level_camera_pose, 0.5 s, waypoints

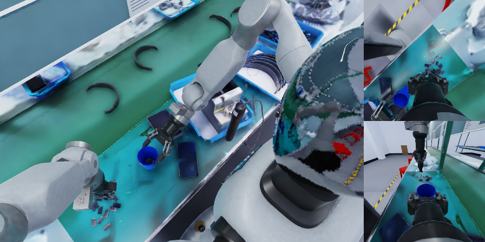R -129 879 381, -62 53 -58, -68 0 73, 73. L -241 861 230, 5 100 2, -100 5 -6, 11. Camera 964, 0 85 53, 100 0 0
R468720345438553442432500573073 L440715308505600502400505494011

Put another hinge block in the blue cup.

R468720345438553442432500573060 L460706331509599506416511447006
